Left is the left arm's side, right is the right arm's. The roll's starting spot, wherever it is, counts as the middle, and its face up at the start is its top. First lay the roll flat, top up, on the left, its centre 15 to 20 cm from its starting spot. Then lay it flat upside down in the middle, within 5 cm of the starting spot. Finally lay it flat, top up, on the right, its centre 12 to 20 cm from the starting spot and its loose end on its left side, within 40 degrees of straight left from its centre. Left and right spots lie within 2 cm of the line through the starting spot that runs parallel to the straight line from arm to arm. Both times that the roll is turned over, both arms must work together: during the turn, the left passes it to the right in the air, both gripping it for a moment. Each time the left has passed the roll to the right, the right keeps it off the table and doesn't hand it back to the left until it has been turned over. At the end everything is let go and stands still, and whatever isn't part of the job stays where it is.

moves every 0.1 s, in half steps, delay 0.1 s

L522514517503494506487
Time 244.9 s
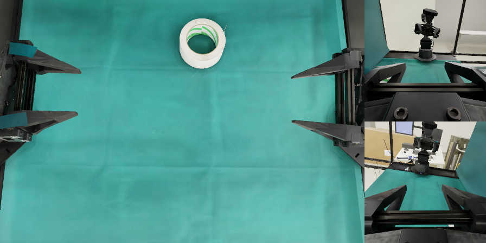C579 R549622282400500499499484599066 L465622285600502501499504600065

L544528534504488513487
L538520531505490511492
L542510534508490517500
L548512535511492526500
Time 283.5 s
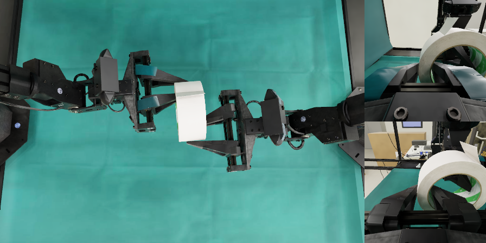C579 R508650272400501491491499600022 L509650296600500509491500600019

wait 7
L500498500500500500534
L500500500500500500534
L500500500500500500527
R499496504 L500500500500500500508
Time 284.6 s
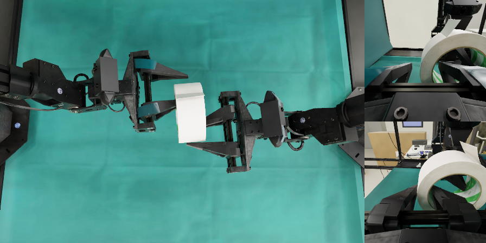C579 R508651271400501490490499600022 L509650296600499510490501600047

R523496509 L478500499
R545496512 L454500496
R562498533505506491490 L442498494
R568496551510510483490 L444498495
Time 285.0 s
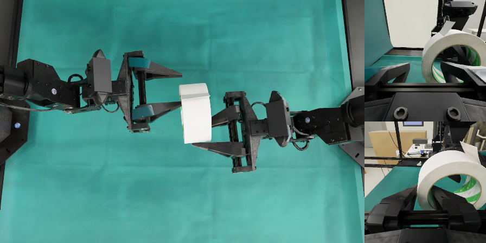C579 R513651272401503490490500599022 L504649295600499510490501600051

R554500552510512483490 L456500494
R547506553515512476490 L460496497
R548510551518510468490 L456490496
R551510555519510462490 L454488494
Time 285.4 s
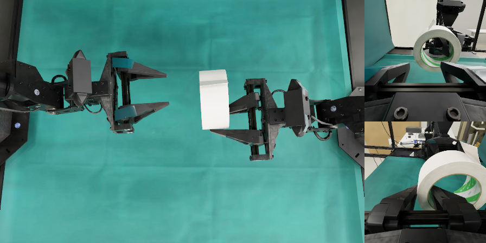C579 R521651280402517496495492600022 L497648295600499510490501600051

R550514561519512460490 L456484494
R551518559520510458490 L462484495
R551518557518510456490 L464486495
R547516559516510458490 L469488494
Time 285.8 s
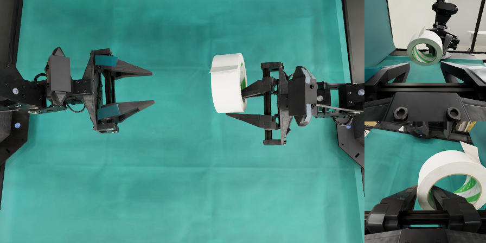C579 R530654289409542505497482598022 L491644294599498510490501599051

R543508558514510459490 L471490494
R540506560514510459490 L474490495
R542508560512508457490 L476492495
R540510562510508457490 L478494495
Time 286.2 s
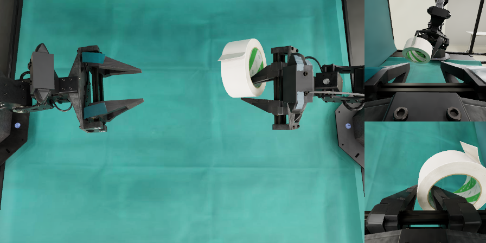C579 R537657298424563513495475597022 L487640294599497510490501599051

R540510562508508459490 L480496495
R540514560504508458490 L482498496
R542516560502508458490 L485498494
R542522560498508455490 L485498494
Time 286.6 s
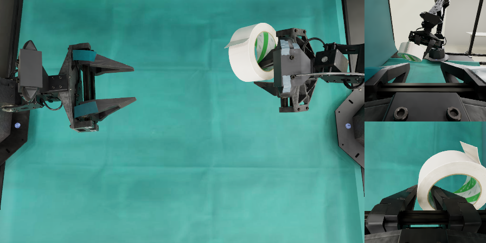C579 R544660306440578517492473596022 L484637294599497510490501599051

R543526558496506455490 L484500496
R541530556492506455490 L491506495
R541534554490504456490 L495510495
R539542552486504456490 L497512496
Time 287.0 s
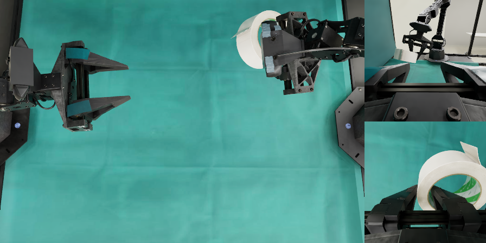C579 R552665316466593516487479597022 L482635294599497510490501599051

R538548549484502455490 L499514496
R531554540482498457490 L499512496
R528562534481494459490 L499516496
R519572523484494470490 L499510496
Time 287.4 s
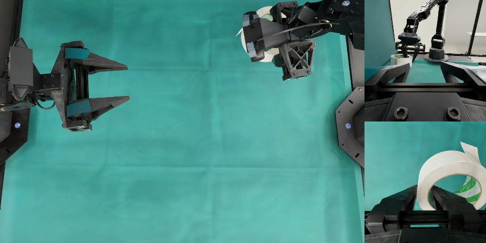C579 R557673323488599507482491598022 L482636294599498510490501599051

R514578514487494476490 L500508498
R509566507492496487490 L500506498
R507554505497500494490 L500504498
R505538505 L500504498
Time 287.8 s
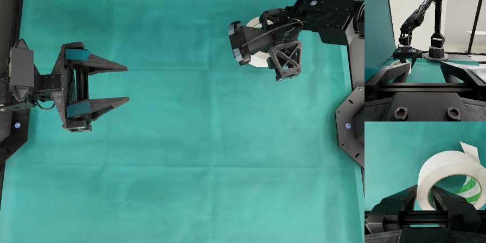C579 R558685325500600501478499597022 L482636293599499510490501600051

R510532501
R514522498
R516514498
R514508498
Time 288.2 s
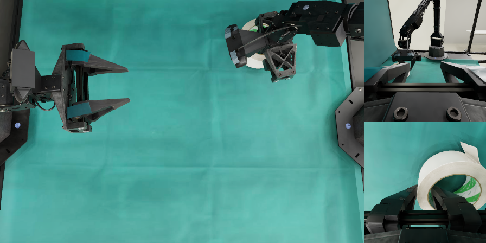C579 R557689325499600501477498597022 L482637293600499510490500600051

R516508498
R516506498
R516506498
R512504498496502497531
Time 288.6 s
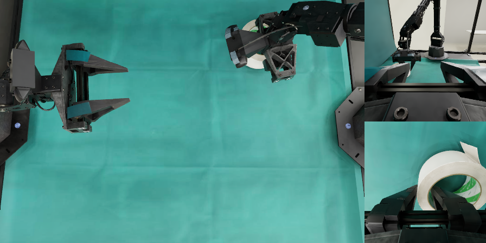C579 R558690325500600501478499597022 L482637293600499510490501600051

R508502499498502498531
R504502499498500500525
R503500496498498500506
R503470496
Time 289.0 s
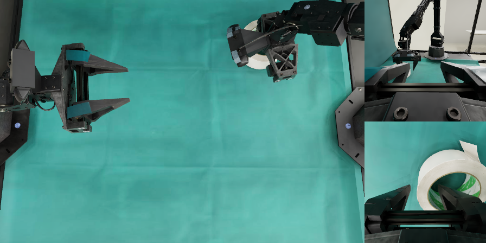C579 R559690325501600500478500598051 L482637293600499510490501600051

R500440500
R496440503
R494430503505504509500
R498420502509508511500
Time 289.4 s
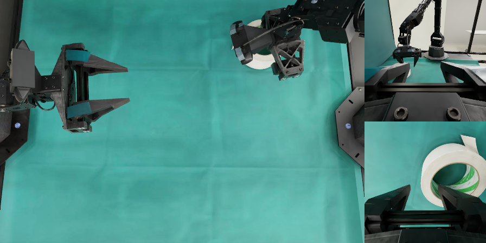C579 R561683324502600499478502598051 L482637293600499510490501600051

R498412502510508515500
R509414493512512518500
R520418485511516522500
R529426480511516522500
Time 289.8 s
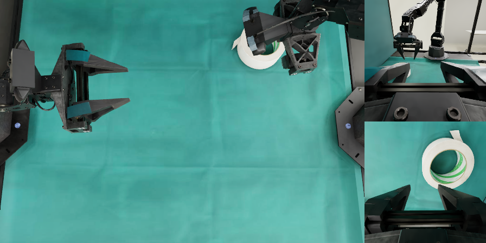C579 R563670323495600504484495599051 L482637293600499510490501600051

R538438473509516521500
R542448471509514519500
R540458473508512517500
R531466478506512515500
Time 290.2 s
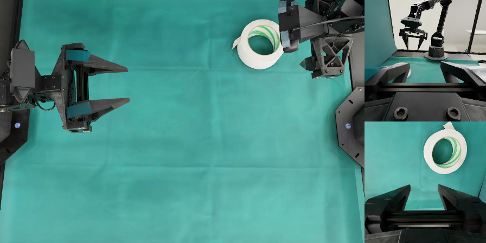C579 R569659319483598512495487599051 L482637293600499510490501600051

R518480488503508508500
R513486490501504506500
R513490490501504504500
R516490488501504504500
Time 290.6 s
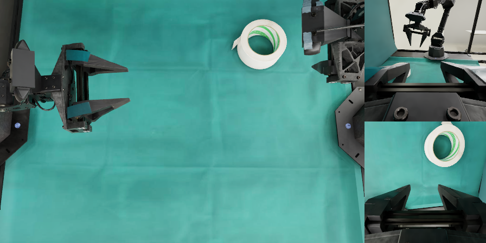C579 R574655316478596515500485599051 L482637293600499510490501600051

R513490492
R511490493502504502500
R509492493500504502500
R509492493499502504500
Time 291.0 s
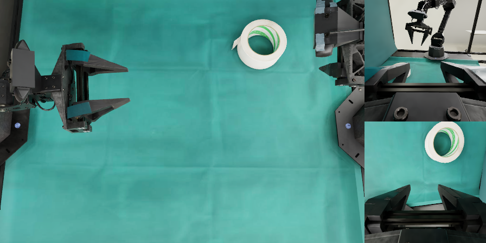C579 R576653315476596516502484599051 L482637293600499510490501600051

R507492491499502504500
R505496495
hold
hold
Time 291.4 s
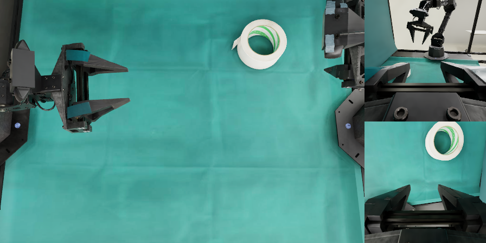C579 R578652314475595517503483599051 L482637293600499510490501600051

hold
hold
hold
hold
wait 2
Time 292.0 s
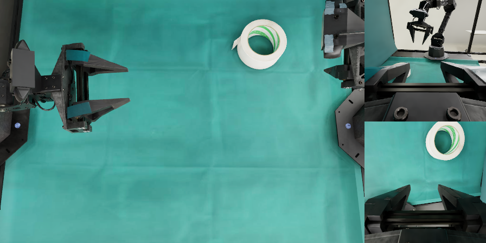C579 R578653313475595516504484599051 L482637293600499510490501600051

hold
hold
hold
hold
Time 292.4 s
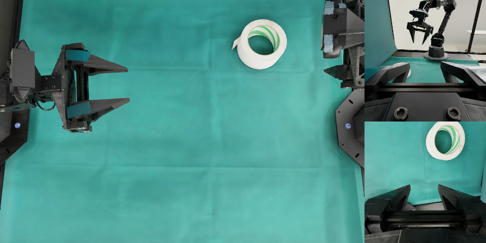C579 R578653313475595516504484599051 L482637293600499510490501600051

hold
hold
hold
hold
